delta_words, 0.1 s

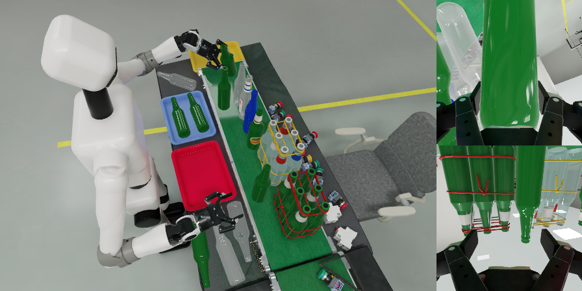R 75 985 384, 91 0 41, -41 0 91, 88. L 57 935 1104, 88 44 -16, 37 -44 82, 67. Camera 1215, 0 84 55, 100 0 0

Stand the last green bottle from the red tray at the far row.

R right 0 tipaway 0 open 1 L right 11 down 13 away 5 tipnear 6 ccw 3 tipleft 2 close 42
